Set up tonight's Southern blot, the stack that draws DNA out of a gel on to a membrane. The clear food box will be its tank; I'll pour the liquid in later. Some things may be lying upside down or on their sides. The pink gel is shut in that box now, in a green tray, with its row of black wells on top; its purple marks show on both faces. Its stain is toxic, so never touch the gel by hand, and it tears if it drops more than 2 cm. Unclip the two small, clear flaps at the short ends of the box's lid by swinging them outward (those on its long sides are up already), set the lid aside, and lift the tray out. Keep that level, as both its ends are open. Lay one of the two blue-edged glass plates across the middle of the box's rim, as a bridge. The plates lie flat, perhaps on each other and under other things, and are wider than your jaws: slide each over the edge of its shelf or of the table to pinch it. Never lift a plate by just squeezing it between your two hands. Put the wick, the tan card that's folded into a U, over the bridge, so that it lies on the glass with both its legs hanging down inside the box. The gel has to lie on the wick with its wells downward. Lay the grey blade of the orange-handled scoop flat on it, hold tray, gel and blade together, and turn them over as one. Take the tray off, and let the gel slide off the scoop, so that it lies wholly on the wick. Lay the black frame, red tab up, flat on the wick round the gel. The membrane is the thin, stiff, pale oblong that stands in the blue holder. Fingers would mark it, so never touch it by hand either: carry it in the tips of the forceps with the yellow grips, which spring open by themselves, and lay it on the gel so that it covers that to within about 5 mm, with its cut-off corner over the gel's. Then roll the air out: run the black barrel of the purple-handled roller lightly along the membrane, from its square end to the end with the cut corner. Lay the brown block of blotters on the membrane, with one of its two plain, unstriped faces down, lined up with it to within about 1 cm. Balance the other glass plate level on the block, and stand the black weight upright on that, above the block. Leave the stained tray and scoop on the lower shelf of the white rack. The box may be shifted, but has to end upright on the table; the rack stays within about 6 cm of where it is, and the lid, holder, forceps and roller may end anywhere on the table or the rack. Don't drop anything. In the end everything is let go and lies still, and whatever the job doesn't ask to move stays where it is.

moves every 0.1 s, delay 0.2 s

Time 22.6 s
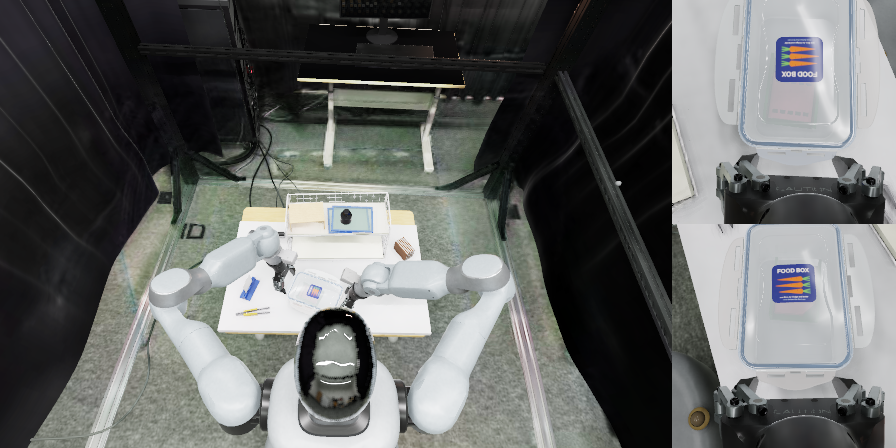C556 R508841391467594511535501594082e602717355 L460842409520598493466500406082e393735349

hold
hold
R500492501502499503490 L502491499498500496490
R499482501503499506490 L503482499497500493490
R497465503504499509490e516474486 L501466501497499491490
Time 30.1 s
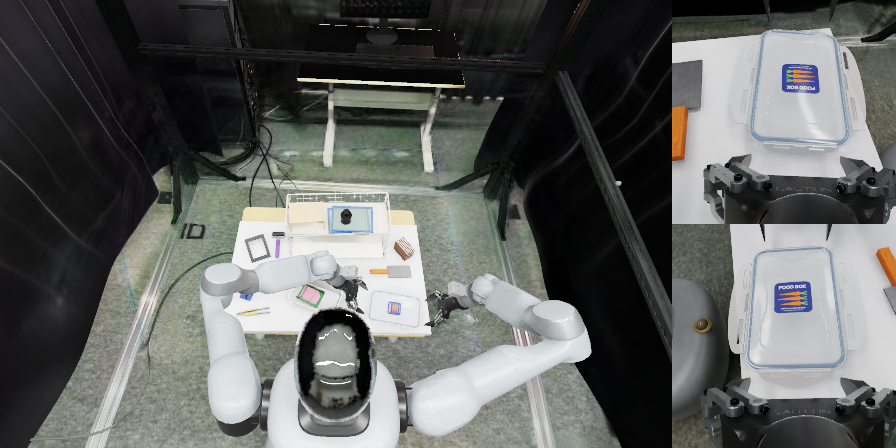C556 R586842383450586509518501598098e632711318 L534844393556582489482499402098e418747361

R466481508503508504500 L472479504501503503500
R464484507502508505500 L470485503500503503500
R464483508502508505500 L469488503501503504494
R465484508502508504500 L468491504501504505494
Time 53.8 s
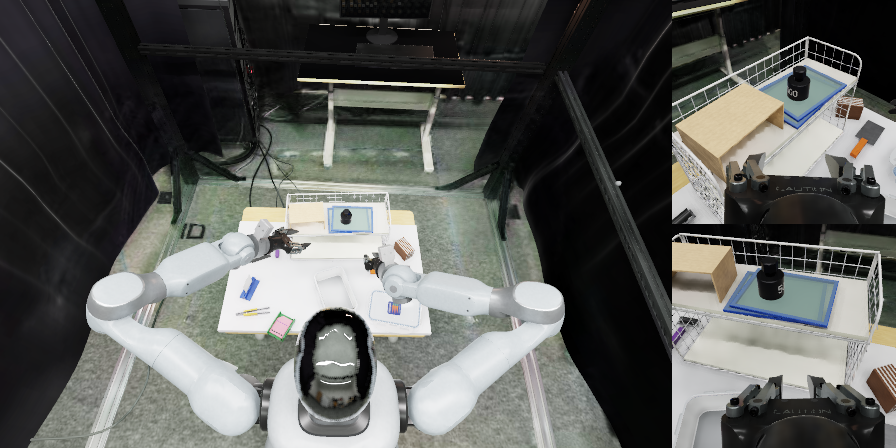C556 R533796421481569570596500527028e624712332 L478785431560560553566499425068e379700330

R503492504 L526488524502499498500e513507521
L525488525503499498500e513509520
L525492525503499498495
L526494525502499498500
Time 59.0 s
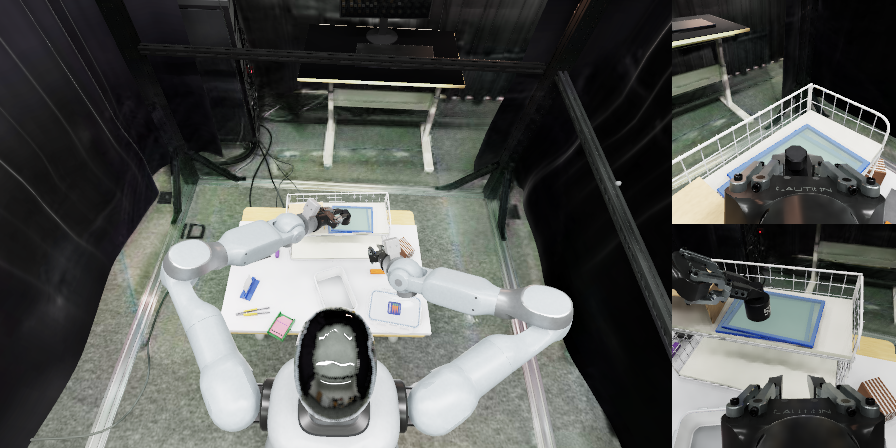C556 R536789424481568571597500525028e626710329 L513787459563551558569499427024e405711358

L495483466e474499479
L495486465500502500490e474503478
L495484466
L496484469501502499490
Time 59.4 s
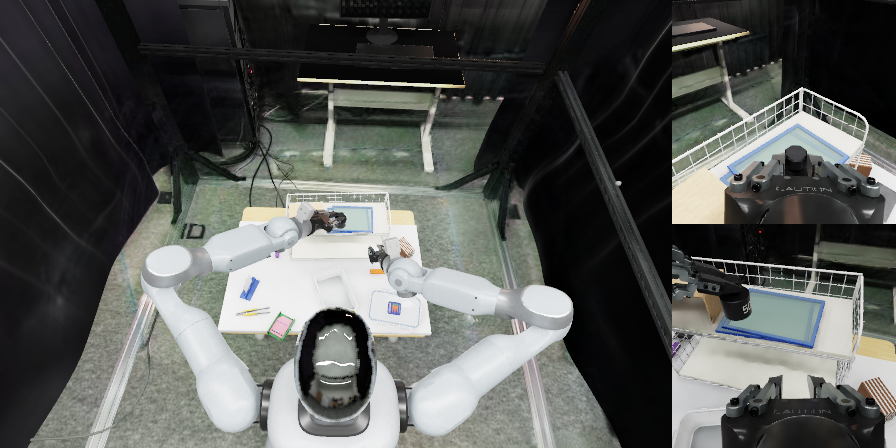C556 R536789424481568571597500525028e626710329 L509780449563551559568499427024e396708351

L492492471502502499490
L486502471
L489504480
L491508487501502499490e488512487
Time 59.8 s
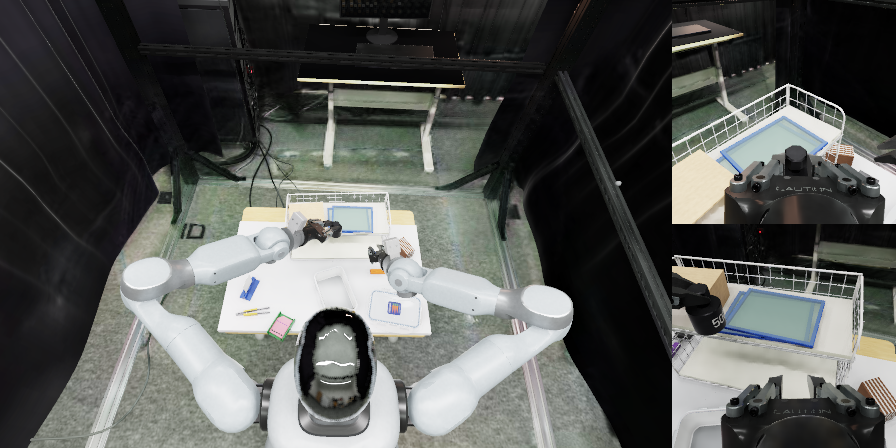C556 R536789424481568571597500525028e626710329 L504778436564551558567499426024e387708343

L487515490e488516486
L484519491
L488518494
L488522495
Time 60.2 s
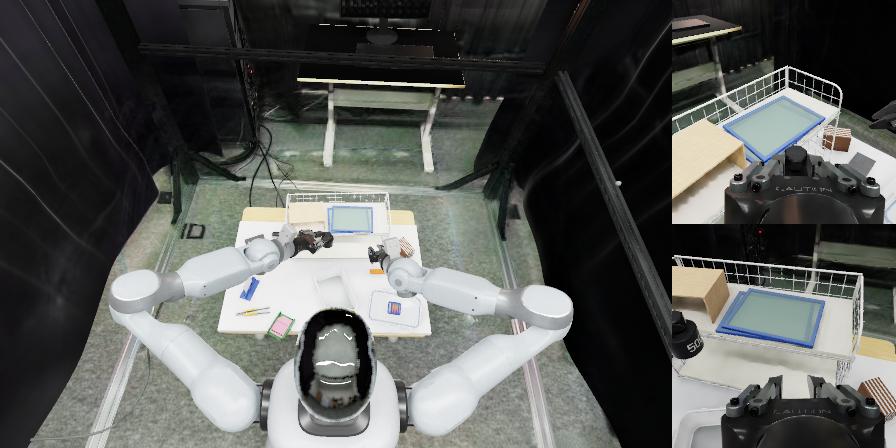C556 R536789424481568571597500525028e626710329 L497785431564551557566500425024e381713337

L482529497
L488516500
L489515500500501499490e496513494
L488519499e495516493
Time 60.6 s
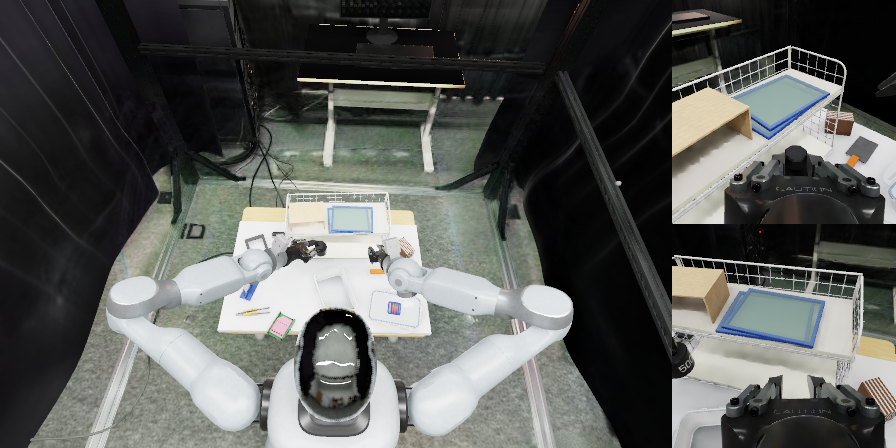C556 R536789424481568571597500525028e626710329 L491795428565551557566499425024e379717334

L480528500
L489512502
L489515500
L487520499
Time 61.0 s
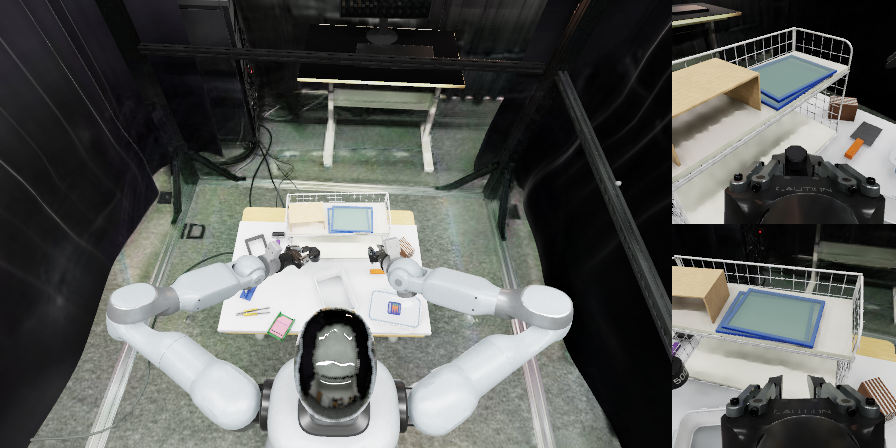C556 R536789424481568571597500525028e626710329 L485805427566551556565499424024e377722332

L480531497501500500490
L488516500
L489515501e498511496
L488519500501501499490e499515496
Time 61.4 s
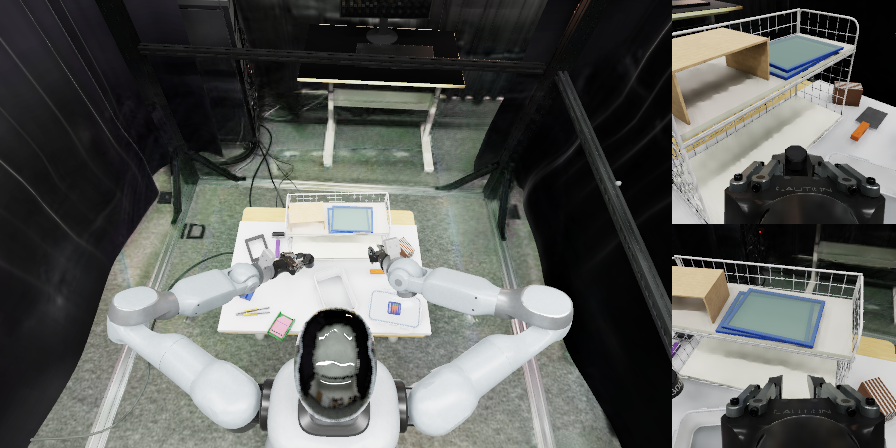C556 R536789424481568571597500525028e626710329 L479814426566551556565499424024e377725331

L481528498
L488513503
L489514502
L489518500
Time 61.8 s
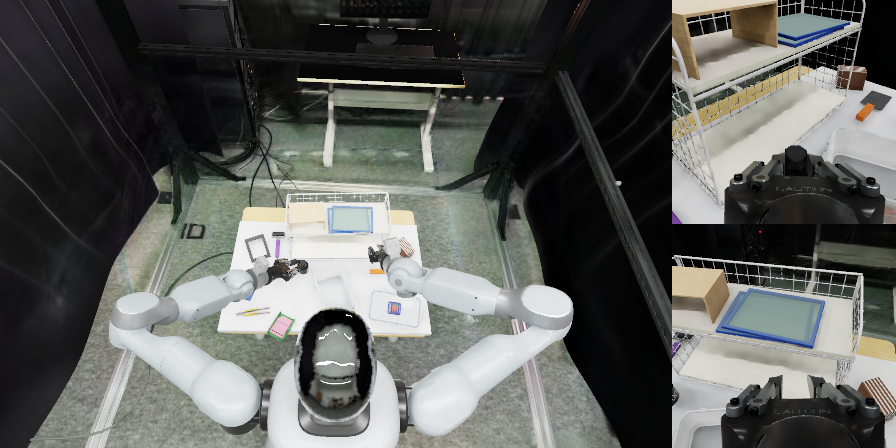C556 R536789424481568571597500525028e626710329 L473824425566551555565499424024e376730330

L487523498500501500490
L490516500
L496506503e501508499
L499506502e501509499
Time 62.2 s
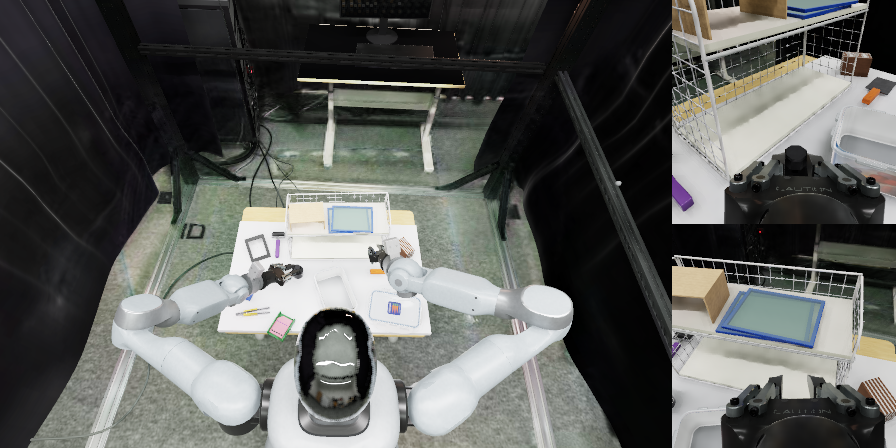C556 R536789424481568571597500525028e626710329 L468832424566551555564499423024e377733330

L501504504
L501505504
L503503504
L503502503
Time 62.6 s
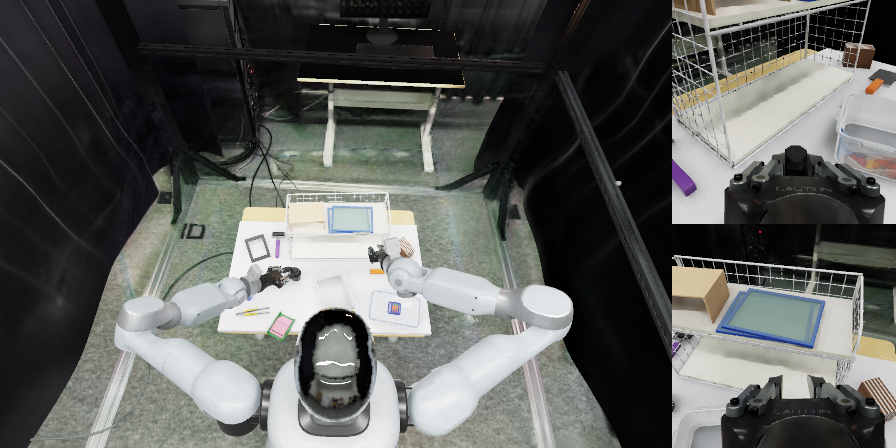C556 R536789424481568571597500525028e626710329 L466837424566551554564499423024e377736330

L503500503
L503500503
L504501503
L504502502
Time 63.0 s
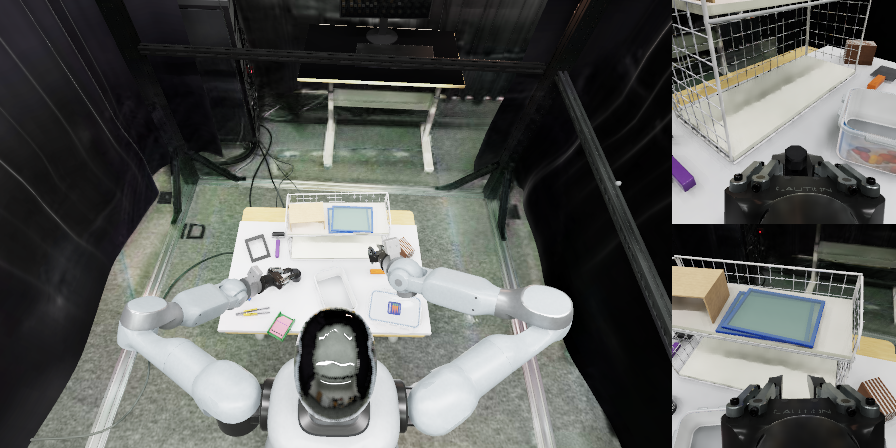C556 R536789424481568571597500525028e626710329 L466840424566551555564499423024e378737331

L503501502
L502501501
L502501500
L502501500500501500520
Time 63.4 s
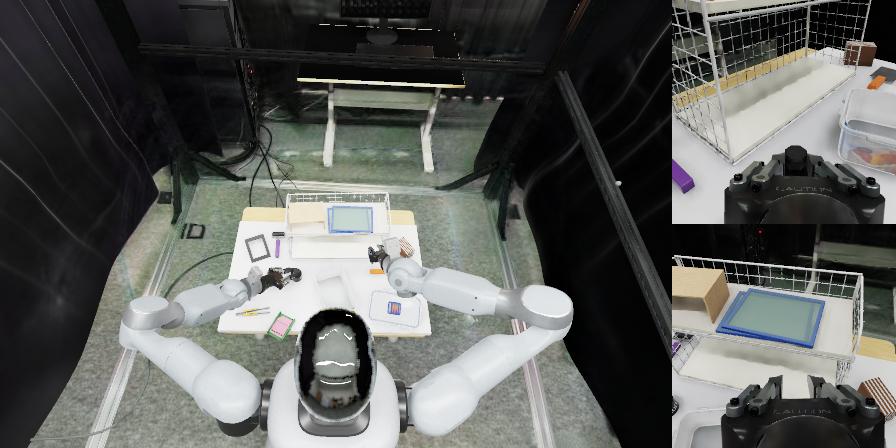C556 R536789424481568571597500525028e626710329 L466840425567550555564499423024e379738331

L502501500500501500520
L501500500500500500517
L500500500500500500505
hold
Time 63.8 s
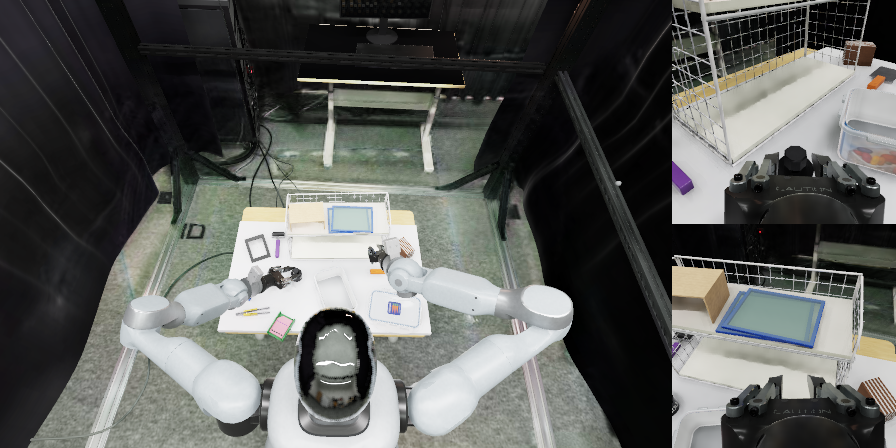C556 R536789424481568571597500525028e626710329 L467840425567550555563499423038e379738332

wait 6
R495501514497503499506 L493494493
R490502528495505499506 L487488487
R487498538497505499505 L483485483
R495499524498503499500 L492491489
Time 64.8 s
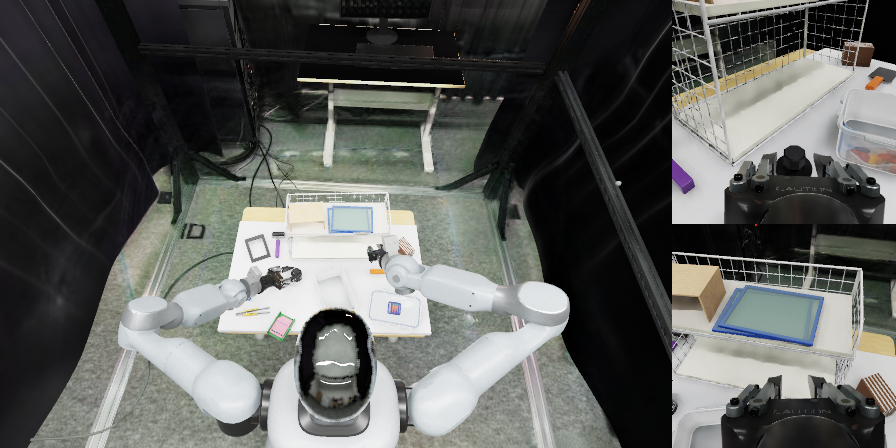C556 R535790427483570569597500523031e624710333 L465839423567550555563499423042e378737330

R494501523497503500507 L500486496504502501500
R490503529496504500507 L505478499508503503500
R487501536496505499505 L504473500509502504500
R494501522497504499500 L504485498505502502500
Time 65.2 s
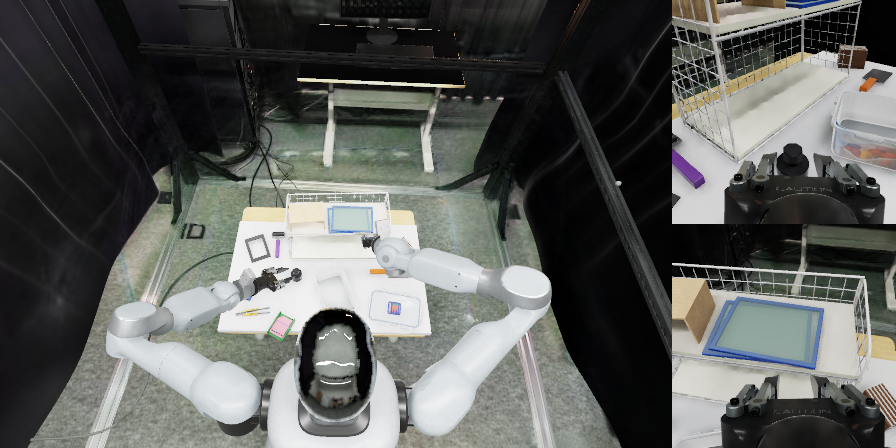C556 R532791438487573567598501518038e616708342 L461833420567549556562504422042e374734325

R494500523497504500507 L506485500506502502500e497501492
R491503529496504500507 L507481503509503504500e497501492
R487501537496505499505 L510474505511504504500
R493501523497504499500 L507484503507502502500
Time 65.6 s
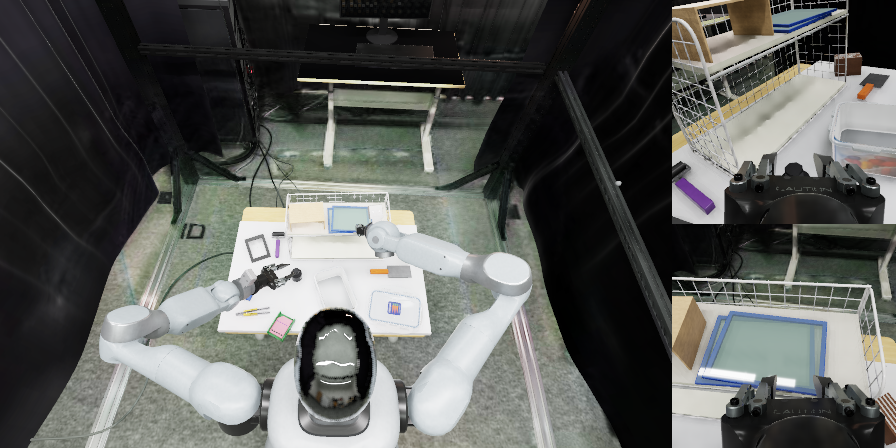C556 R529791449491577563599501512044e607707350 L463826420567546558559515421042e372732322

R493500523498504500507 L506487504507502502500
R491503528496504500507 L507488504510503504500
R487502535495505499505 L509485505511503505500
R494500523497504500500 L507491502506502503500
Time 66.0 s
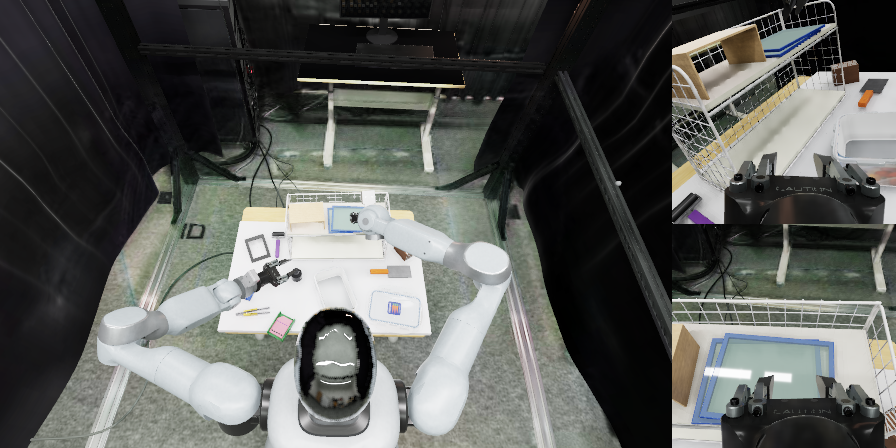C556 R525792460495580559600501507050e596708358 L466820422568541561555528421042e371731321

R495501523498504500507 L507492502507503503500
R492504529496505499507 L508491503510503504500
R485503534495505499505e449505515 L510491504511503504500
R492508526497504500500e463507510 L512490503513505505500
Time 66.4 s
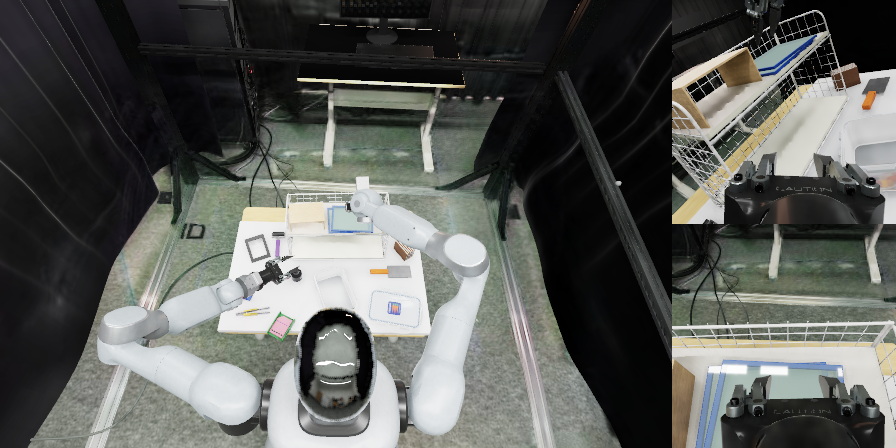C556 R523793470499583555600500502056e584709363 L468815424568537564550541423042e372731321

R501515517499503500500 L513488504515506507500e502508502
R503515506 L512487506516505507495e502509502
R499507501 L512484509517505507495
R498501500 L513484508516505507495
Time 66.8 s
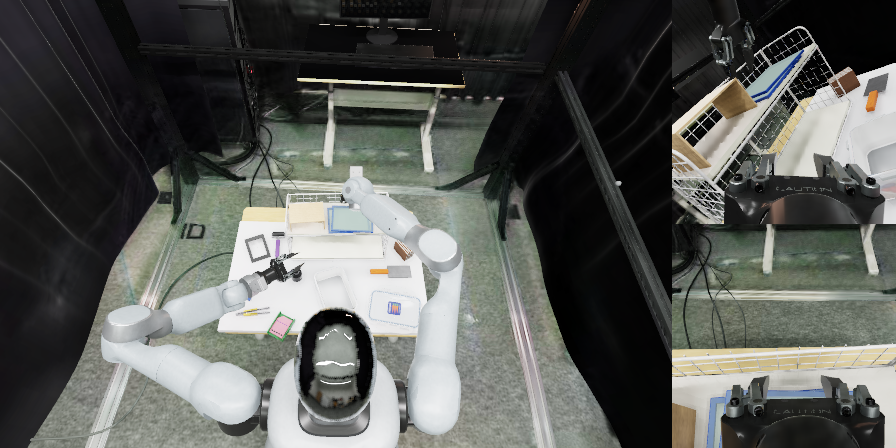C556 R520796479502586552600500497059e571712368 L473811425570529565540560430042e373733323

R498501499 L512484508516505507500
R498501499 L512484508517505507500
R498501499 L511484509517505507500
R498501499 L511485509517505507500
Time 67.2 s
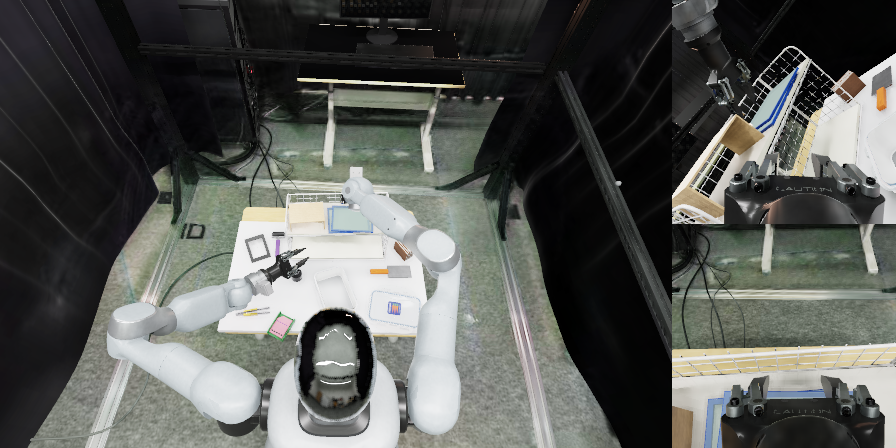C556 R520797480502586552600500497059e571713368 L479805427573520565528578445038e374735325

L511485509517505507500e505509506
L512486509517505507500e505510506
L511487509517505506500
L506492506510502503500
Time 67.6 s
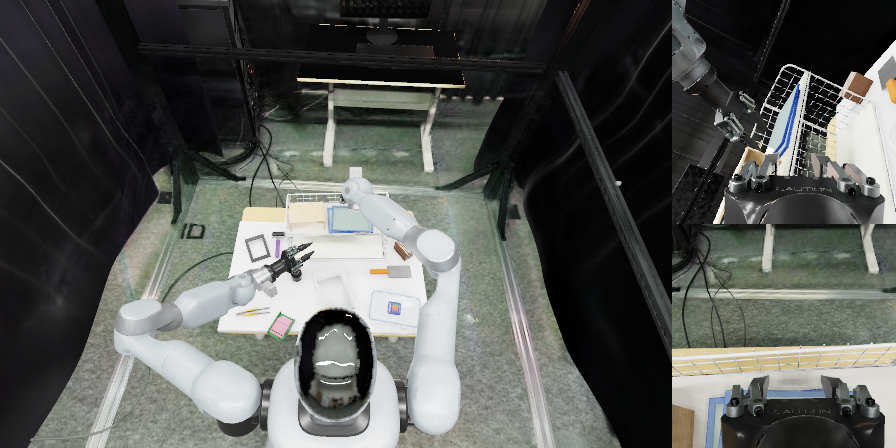C556 R520797479502586552600500497059e570713368 L484799429577511563516592464037e377737329

L505499506509502504500
L508502505512504505500
L507502505510503504500
L503506504506501504495
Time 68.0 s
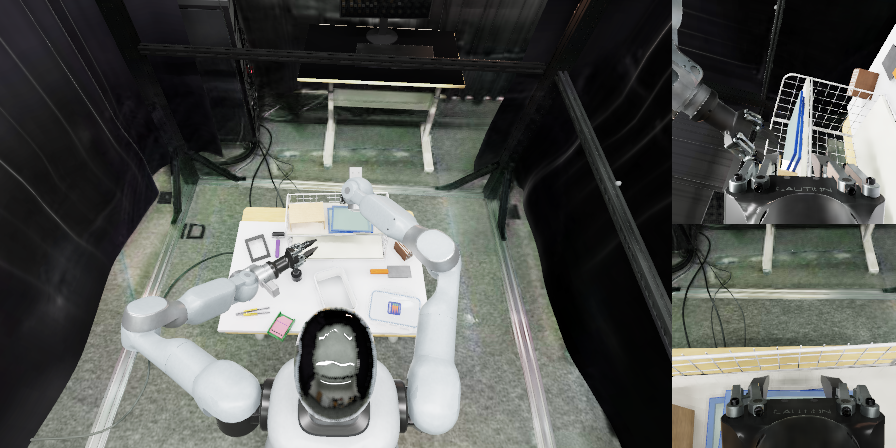C556 R520797479502586552600500497059e570713368 L488797431580505560508598481037e379739331

L503505503506501503495
L504505502506502502500
L503506502505502502500
L502504503505501502500
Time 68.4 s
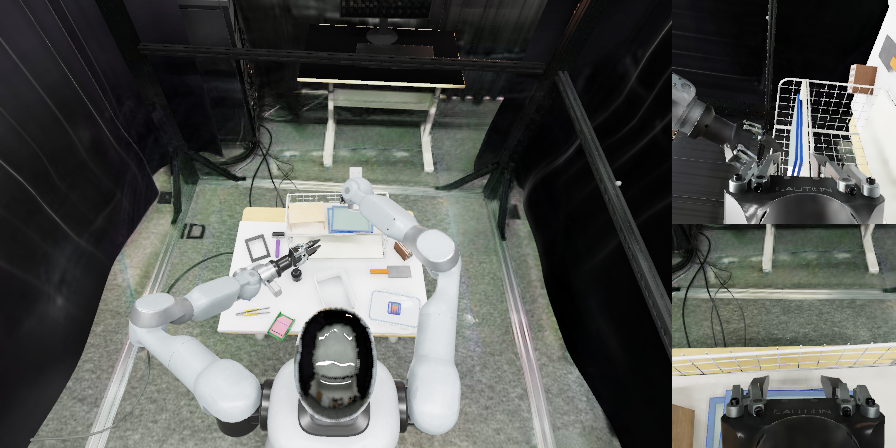C556 R520797479502586552600500497059e570713368 L490798433582502557504600492034e382741335

L503504503505501502500
L502504501503501502500
L500502501
hold
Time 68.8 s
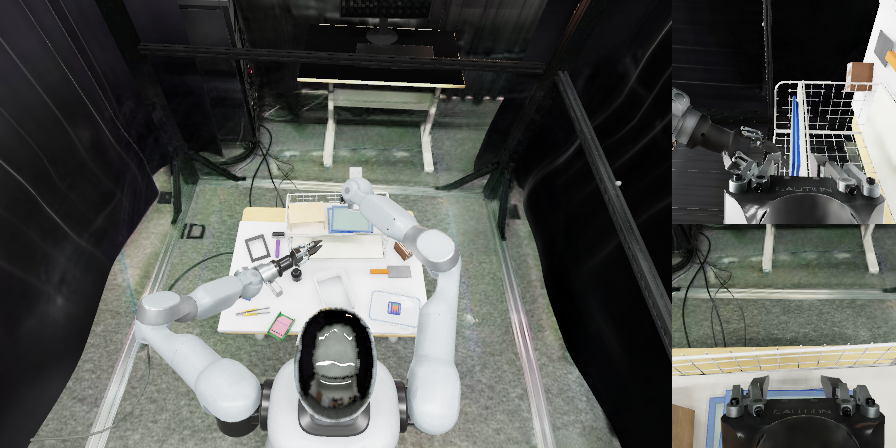C556 R519797479502586552600500497059e570713368 L491800433583500556501600498033e384743337

Le499504497
Le499504497
hold
hold
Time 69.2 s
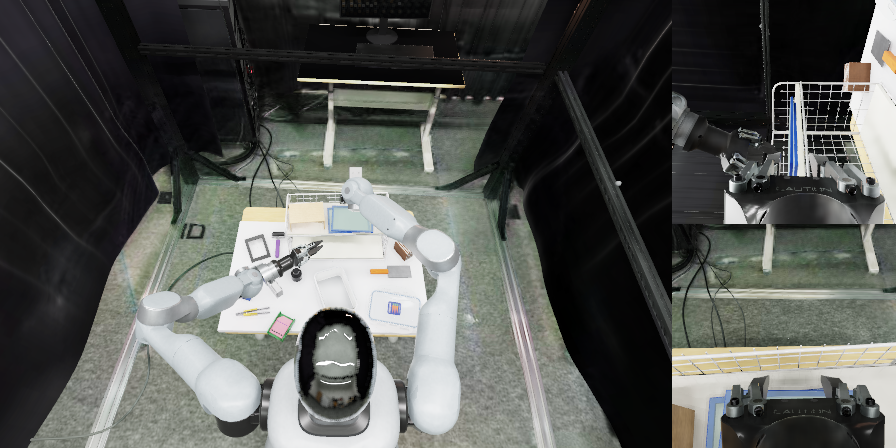C556 R519797479502586552600500497059e570713368 L492800433583501555500600499033e384744337

hold
hold
hold
hold
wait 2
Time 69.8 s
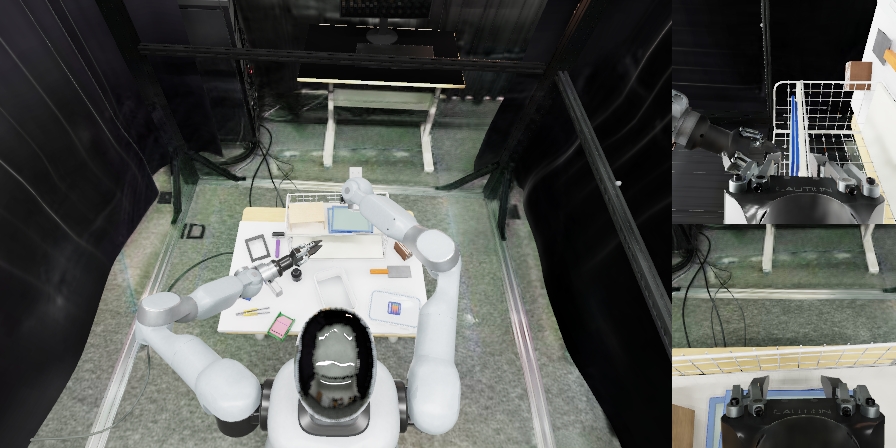C556 R519797479502586552600500497059e570713368 L491800434583500556500600499033e384744336

hold
R500504500
R501507499
R501509499
R502509499
R503506500
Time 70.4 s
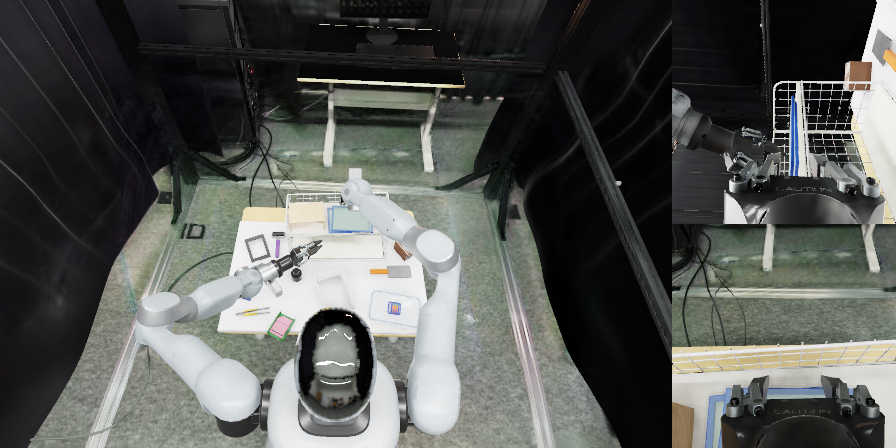C556 R519799479501586551600500497059e570713368 L491800434583500556500600499033e384744336

R502502501
R503500498
R503500496
R502500494
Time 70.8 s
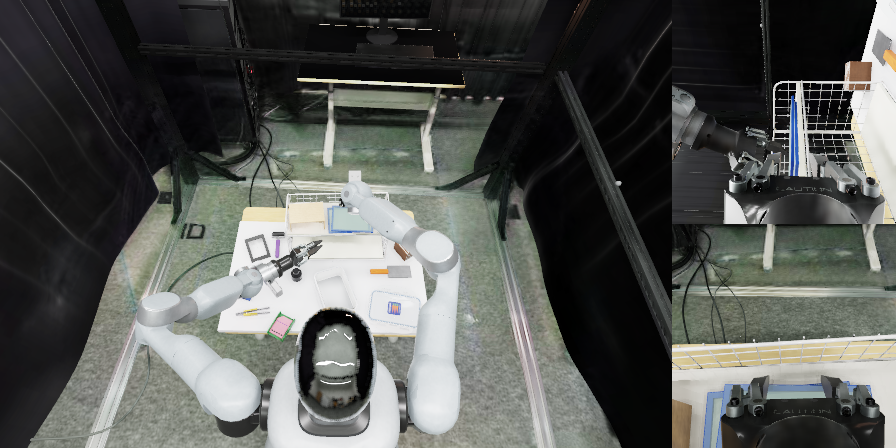C556 R519801478501586552600500498059e571714368 L491800433583500556500600499033e384744336

R501500493
R501500493
R501501493
R501501495
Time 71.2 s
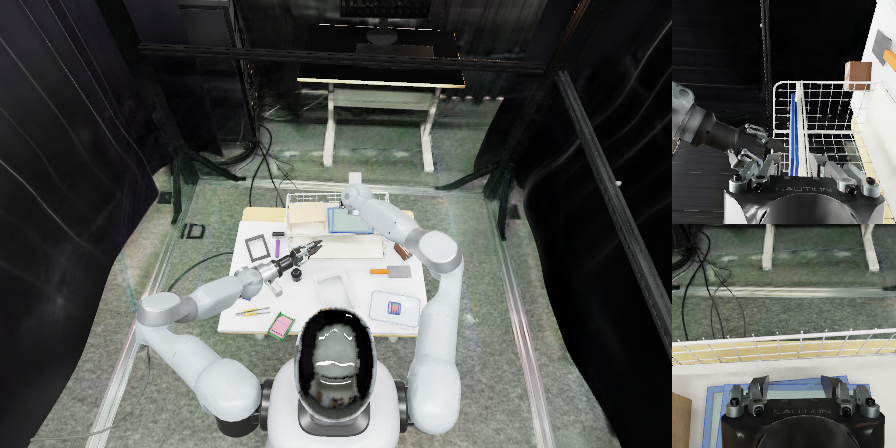C556 R519800477502585552600500497059e573714368 L491800434583500556500600499033e384744336

R501501496
R501501498
hold
hold
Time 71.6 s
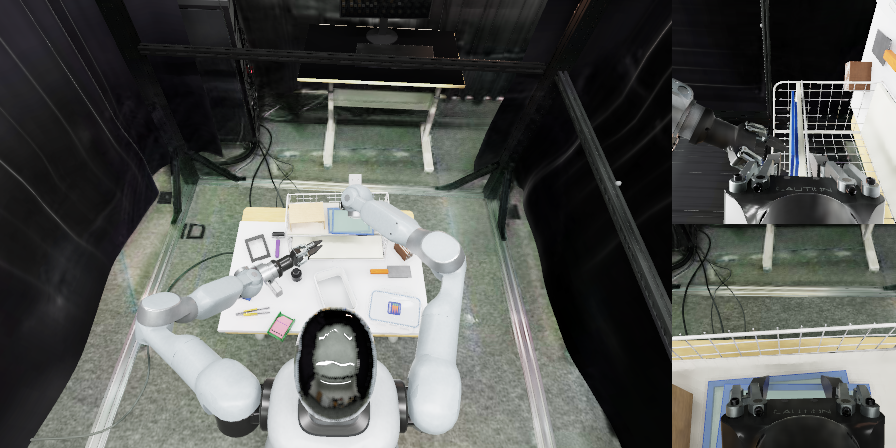C556 R519800475502585552600500497059e574713367 L491800434583500556500600499033e384744336

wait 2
R501501494
R501500490
R500500490
R499500494
R499500495
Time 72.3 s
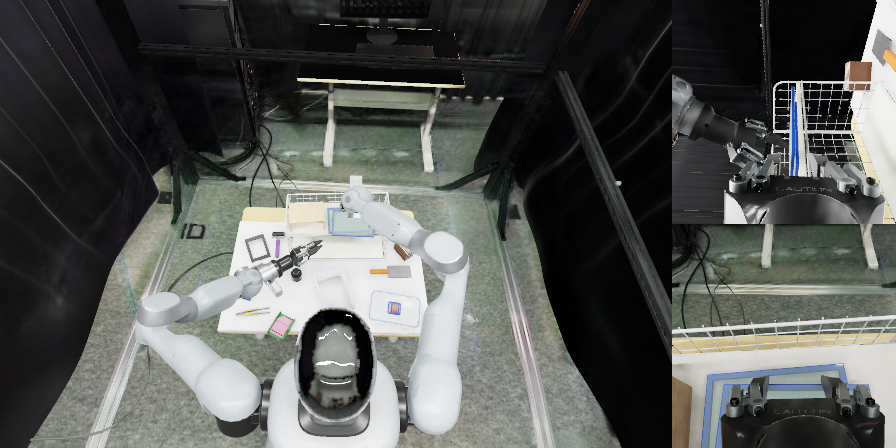C556 R520801473502586552600500497059e576713367 L491800434583500556500600499033e384744336

R499500495
R499500494
R499499494
R499500493
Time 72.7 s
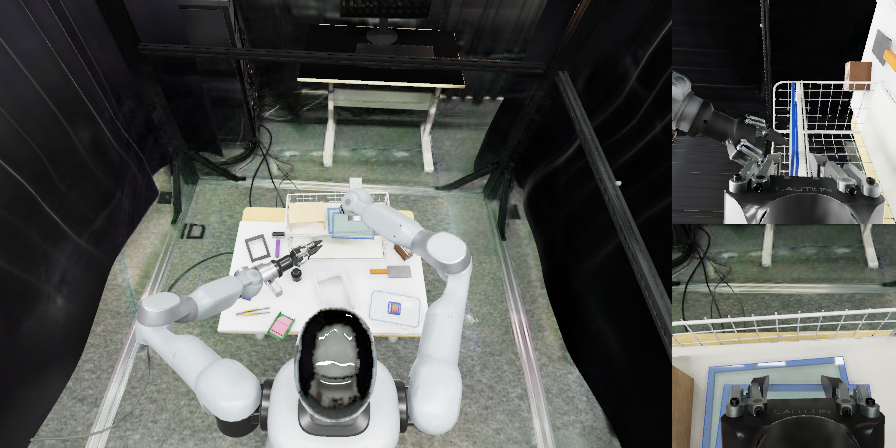C556 R520801471502586552600500497059e577712366 L491800434583500556500600499033e384744336

R499500496
R499500498
hold
hold
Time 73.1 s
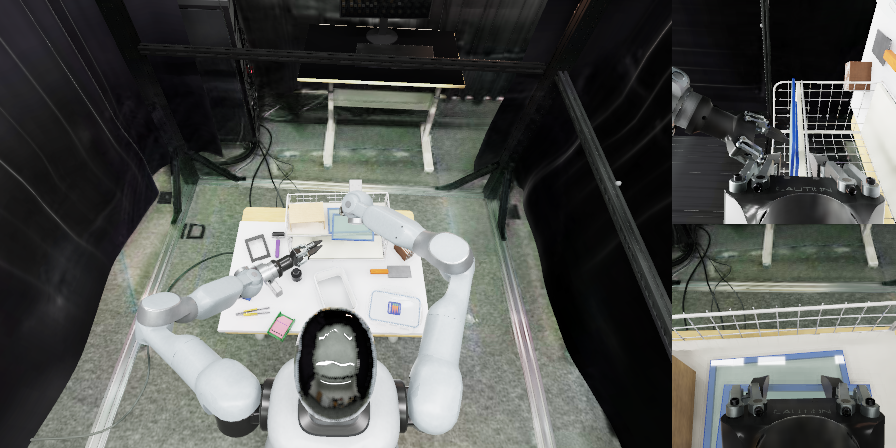C556 R519801469502586552600500497059e579712366 L491800433583500556500600499033e384744336

hold
R499490502 L510500504
R499481504 L520501508
R505473496503497501500 L517499506
R511471486504493502500 L506499502
R516481475503489502500 L499500501
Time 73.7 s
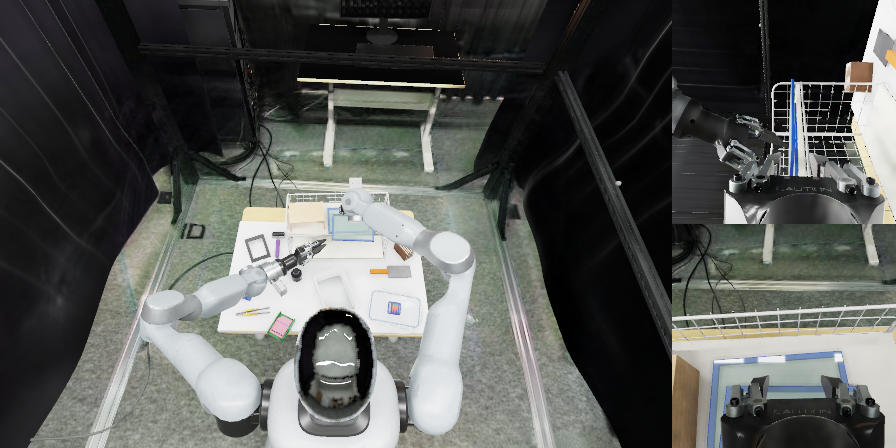C556 R519799468502586550600500498059e579711366 L495800435583501556500600499033e386745338

R514489470503487501500 L499500501
R515496468503488501500
R515496468503488501500
R516496468503488502500e536485472
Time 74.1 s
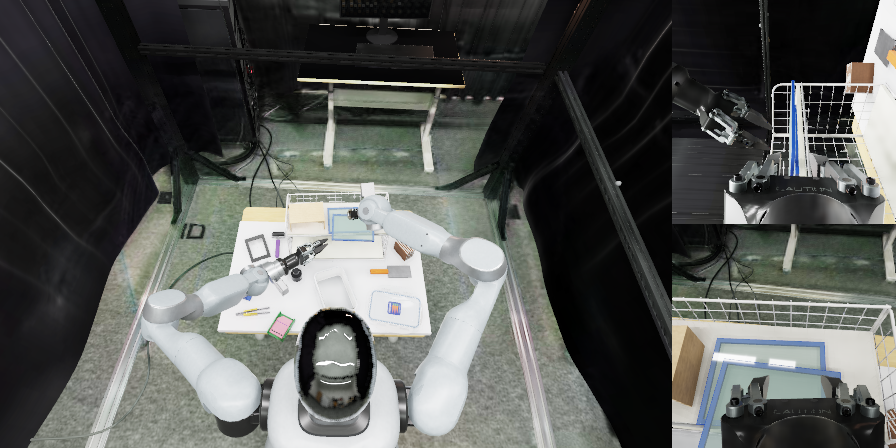C556 R525791458492584554599502513059e596705357 L496800435583500555500600499033e386745339

R516496470503488502500e532484472
R517499471503488501500
R517502469503488501500
R516504471503489501500
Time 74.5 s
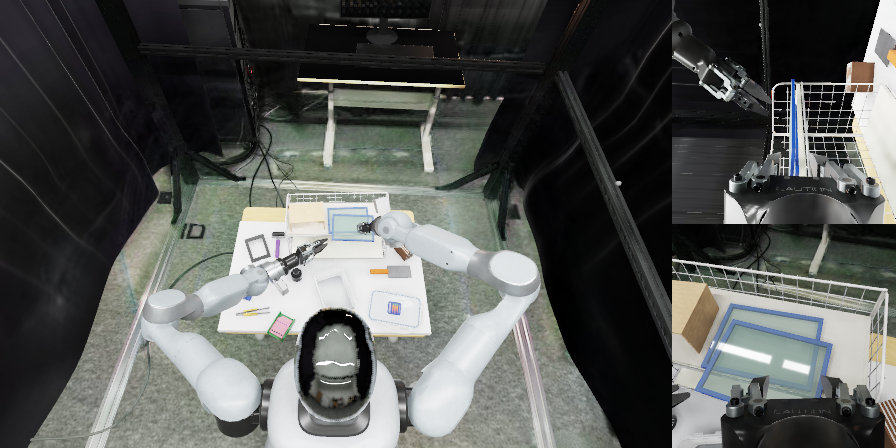C556 R531790445480581555595503530059e611701345 L496800435583500556500600499033e386745339

R515507472503490501500e523496473
R515510472503489501500e520496473
R515511474502490501500
R516514475502491501500
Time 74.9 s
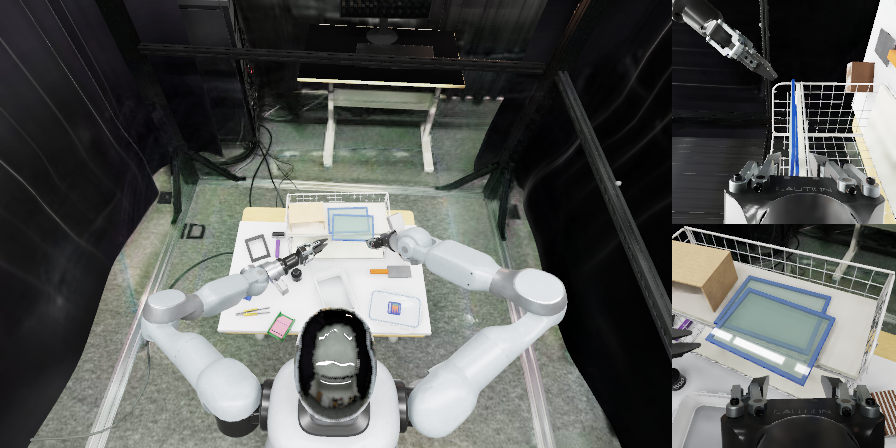C556 R537793433470578554589503546059e621702333 L496800435583500556500600499033e386745339

R514516475503490501500
R515518475502491501500
R515519475502491502500
R515520475502490502500
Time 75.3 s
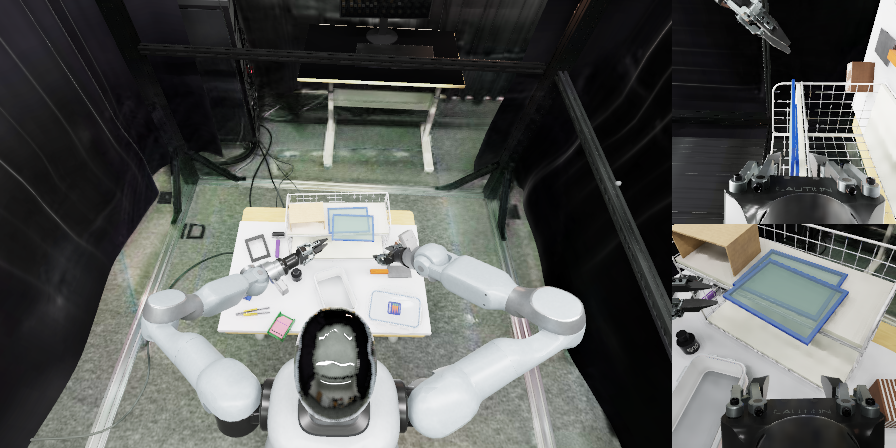C556 R543799422461576552581502558059e629704323 L496800435583500556500600499033e386745339

R515520476501492501500e510505481
R509513486501495500500e505501490
R507508490502495500500
R507507490502495501500
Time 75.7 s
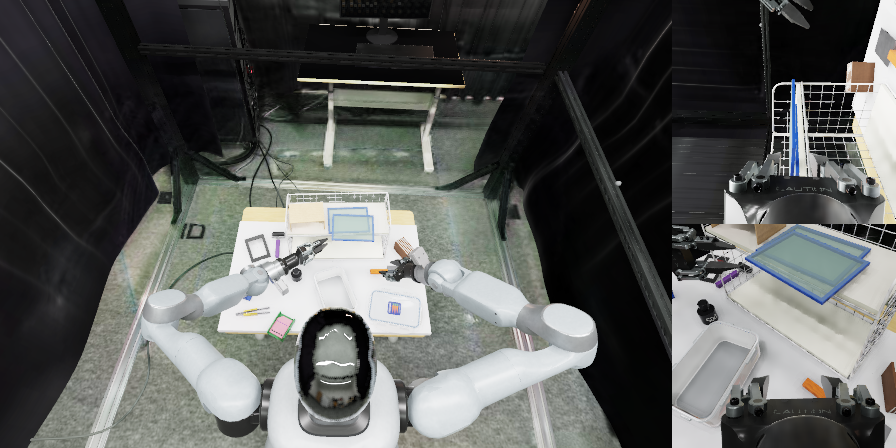C556 R547807412454575548573502568059e633708314 L496800435583500556500600499033e386745339

R509510489501496501500
R507508492501497500500
R507506495501498500500
R505504496501498500500
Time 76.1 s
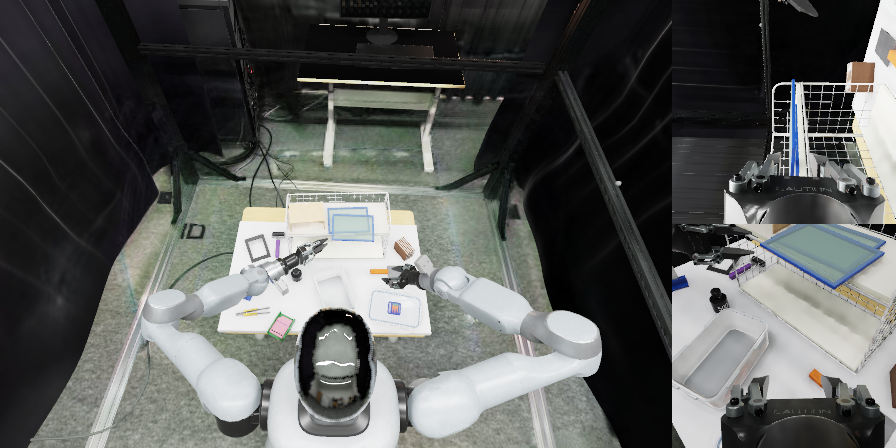C556 R549810407450573546569501572059e635709311 L496800435583500556500600499033e386745339

R505504496501498500500
R504504497
R505504497500498500500
R504504497
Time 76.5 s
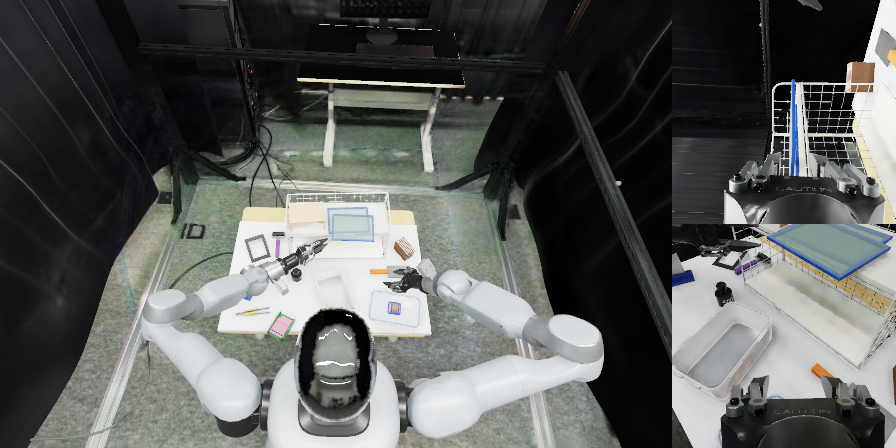C556 R550812404448573545567501575059e636710309 L496800435583500556500600499033e386745339

R505503499501499500500
R503502500
R503501501
R502500502
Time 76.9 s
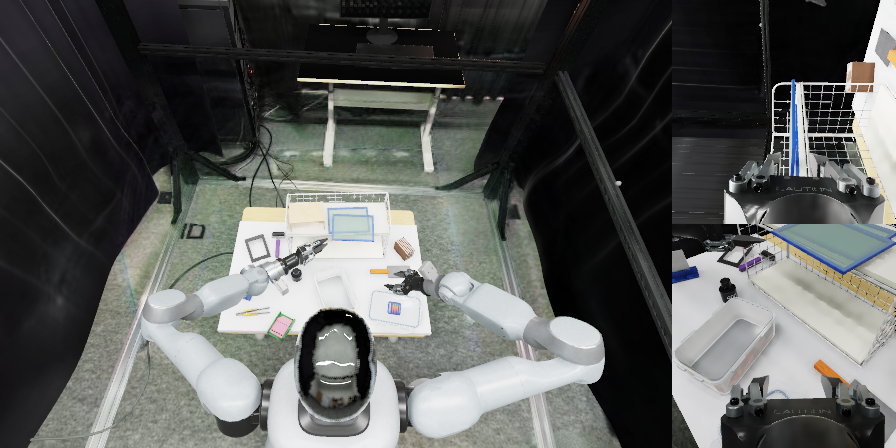C556 R551813403447572544565501576059e636710308 L496800435583500556500600499033e386745339

R502500502
R502500502
R502500501
hold
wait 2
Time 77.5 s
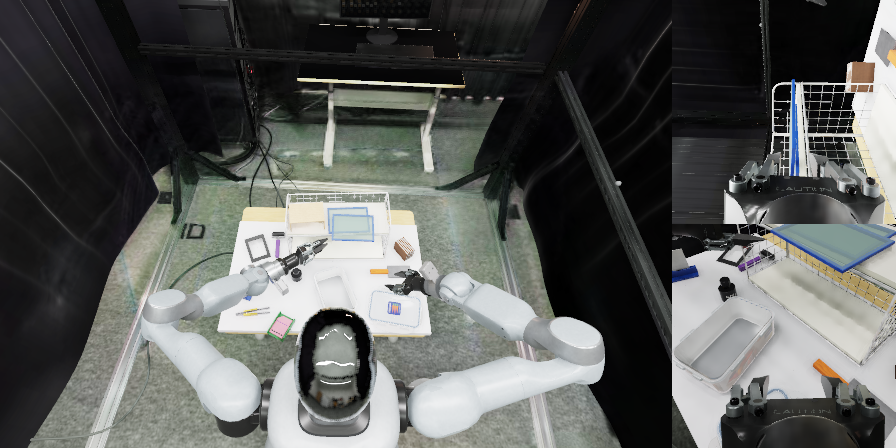C556 R552814403447572544565501576059e636710307 L496800435583500556500600499033e387745339

hold
L507500504
L512500507
L514500508
L509499508
L507499507
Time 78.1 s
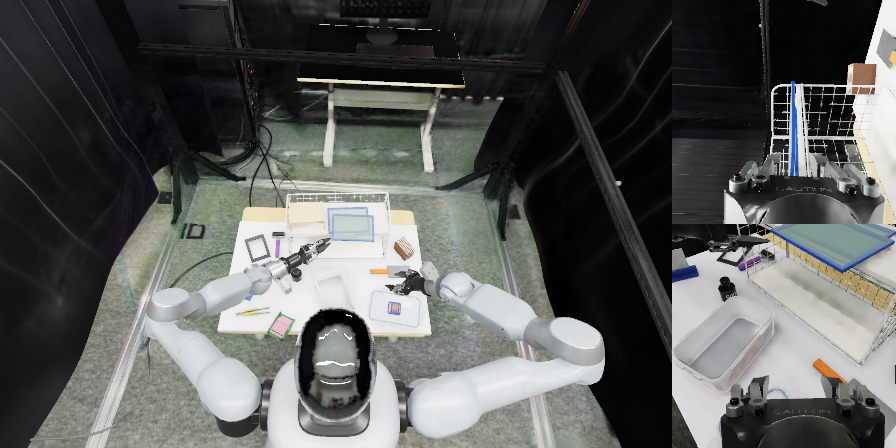C556 R552814403447572545565501576059e636711307 L500801437583500555500600499033e388746341

L505499506
L504499505
L504499505
L504499505
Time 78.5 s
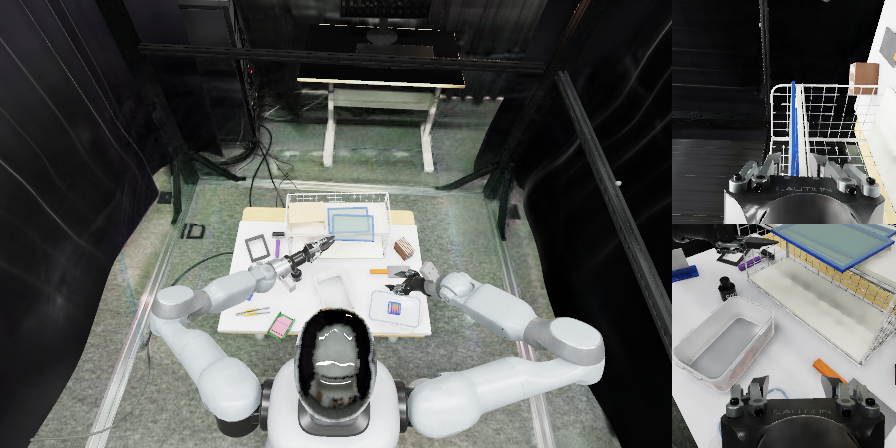C556 R552814403447572545565501576059e636711307 L503801438583500555500600499033e391747343

L505499506
L503499505
L501499503500499500467
L499499502500499500467
